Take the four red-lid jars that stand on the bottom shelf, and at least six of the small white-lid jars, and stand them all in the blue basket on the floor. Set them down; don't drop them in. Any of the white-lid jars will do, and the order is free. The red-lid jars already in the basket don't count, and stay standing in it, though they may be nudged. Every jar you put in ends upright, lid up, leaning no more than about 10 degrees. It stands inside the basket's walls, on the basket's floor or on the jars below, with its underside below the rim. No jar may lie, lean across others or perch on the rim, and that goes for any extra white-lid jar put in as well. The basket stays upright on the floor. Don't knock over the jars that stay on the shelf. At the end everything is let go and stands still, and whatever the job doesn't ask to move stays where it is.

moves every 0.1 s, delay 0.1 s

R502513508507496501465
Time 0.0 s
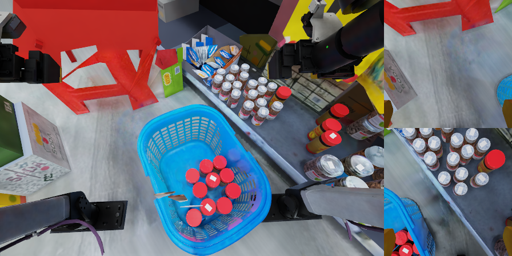C560 R563568326502588548600498500093 L411564319495588547600502507093

R503526517514491502465
R511547514517489502481
R516550513521488502500
R518554512520490502500
R518555514519491502500
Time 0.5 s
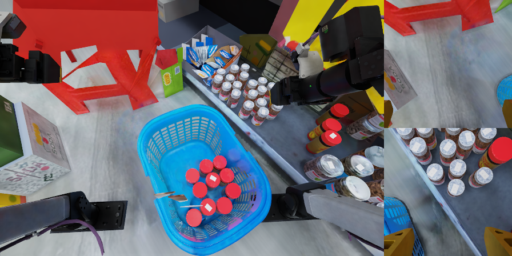C560 R571594324499585552600498505059 L411564319495588547600502507093

R510546522515494502500
R503537528512496501500
R497523529508496501500
R496521523504497501500
R496512515503497501500
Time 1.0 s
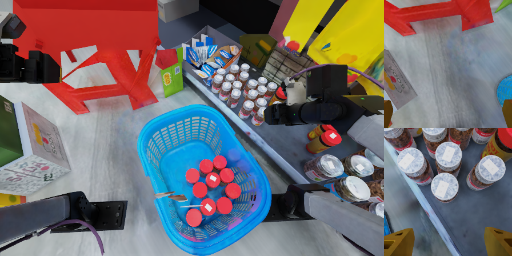C560 R575614328498584555600498507059 L411564319495588547600502507093

R496504509504498501500
R496497507504498501500
R497497506504498501500
R498498504503498501500
R498498504502498501500
